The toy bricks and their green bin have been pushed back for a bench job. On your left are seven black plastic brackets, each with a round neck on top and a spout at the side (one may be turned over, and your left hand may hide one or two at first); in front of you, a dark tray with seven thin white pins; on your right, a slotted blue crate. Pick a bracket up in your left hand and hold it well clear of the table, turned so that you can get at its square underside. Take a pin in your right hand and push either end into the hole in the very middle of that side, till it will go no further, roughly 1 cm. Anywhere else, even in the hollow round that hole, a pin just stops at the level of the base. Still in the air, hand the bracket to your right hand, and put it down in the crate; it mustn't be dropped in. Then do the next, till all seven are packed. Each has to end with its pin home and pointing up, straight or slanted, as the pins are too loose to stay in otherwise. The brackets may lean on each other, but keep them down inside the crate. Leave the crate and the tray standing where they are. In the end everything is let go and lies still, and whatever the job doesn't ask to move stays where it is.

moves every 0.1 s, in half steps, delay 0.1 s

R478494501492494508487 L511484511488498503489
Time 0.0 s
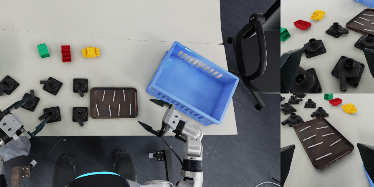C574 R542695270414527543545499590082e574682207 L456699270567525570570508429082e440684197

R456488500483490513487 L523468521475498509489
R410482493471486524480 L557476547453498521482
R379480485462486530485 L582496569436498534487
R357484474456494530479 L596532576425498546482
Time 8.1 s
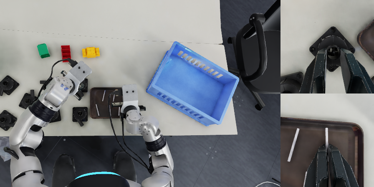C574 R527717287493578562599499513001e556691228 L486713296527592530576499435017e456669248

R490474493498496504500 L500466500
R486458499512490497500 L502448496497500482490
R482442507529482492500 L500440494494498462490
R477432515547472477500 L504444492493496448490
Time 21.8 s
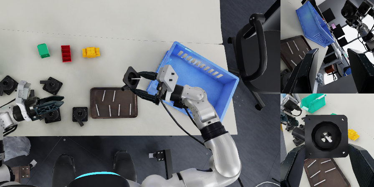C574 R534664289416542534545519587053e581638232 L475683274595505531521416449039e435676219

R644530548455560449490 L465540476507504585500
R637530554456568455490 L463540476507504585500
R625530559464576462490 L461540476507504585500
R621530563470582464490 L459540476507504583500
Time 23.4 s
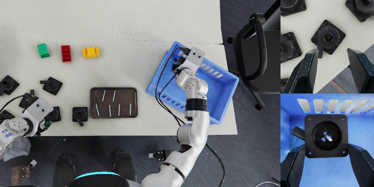C574 R579704314524584548589501454053e568658249 L461703263528591530575498434039e427661218

R508530502 L496500502
R510520503 L502500504
R504516502 L496498504
R504514498 L496498502
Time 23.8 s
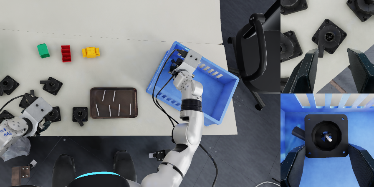C574 R579709314524584549589501454053e566661250 L461703263528591530576498435039e427659217

R504508498 Le496482500
R504506498 Le498482500
R504506496
R502506496
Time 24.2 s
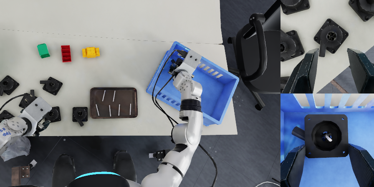C574 R579709315525583549589502453053e566661250 L461703263528591530576498435039e426657217

R502506496
R502506496
R502506498
R502504496
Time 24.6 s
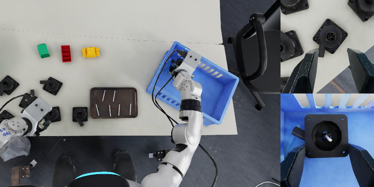C574 R579709315525583549589501454053e566661250 L461703263528591530576498435039e426657217

R502504496
R502506496
R502504498
R502504496
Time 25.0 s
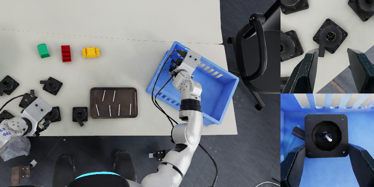C574 R579709315525583549589500454053e566661250 L460703263528591530576498435039e426657217

R502504498
R502504498
R502504496
R500504496
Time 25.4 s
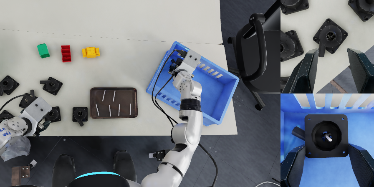C574 R579709315525583549589500454053e566661250 L460703263528591530576498435039e426657217

R502504496498500500514
R500504496498500500511
R502504496498500500508
R498494504
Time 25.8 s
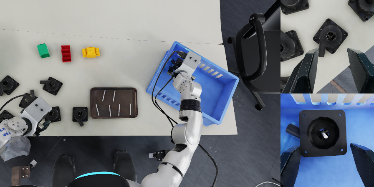C574 R580711313526584548589499454063e566662250 L460703263528591530576498435039e426657217

R498492506
R498492506
R498486504
R500482502
R498466502
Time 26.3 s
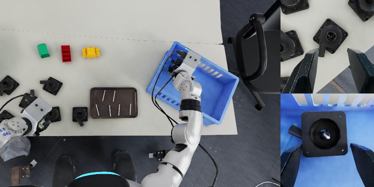C574 R580710314526584548589498454063e567661250 L460703263528591530576498435039e426657217

R498456502
R496436502506496502500
R496420502508490500500
R482404503527472491500
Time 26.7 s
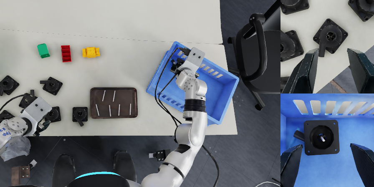C574 R581699314527582551590498456063e570658247 L460703263528591530576498435039e426657217

R466400500541456482500
R414412499549446481489e546526438
R370422501547444487489e522534459
R354440490542452492482
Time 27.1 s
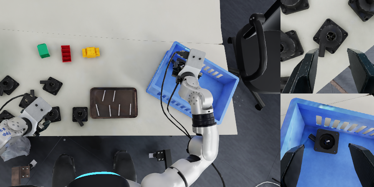C574 R574689312519569570597495478055e577659240 L460703263528591530576498435039e426657217

R365446480536462494487
R362474462526468499481
R371488449520474503486
R384512429510480507481
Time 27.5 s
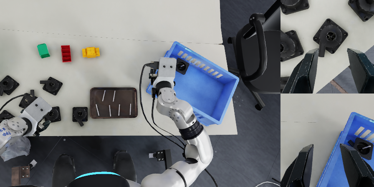C574 R549683308502554584600493502031e576666237 L460703263528591530576498435039e426657217

R395524416503484510487e475560485
R421546401489490511494e479560473
R446560393481496509500
R480574391470504504500
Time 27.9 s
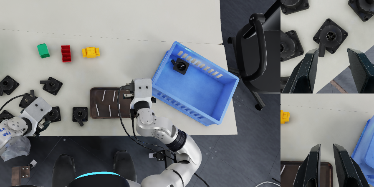C574 R531691290492556583599498511016e573676232 L460703263528591530576498435039e426657217

R494582388462508506500
R510578402462512504500
R511572414464514502500
R509558440472514500500
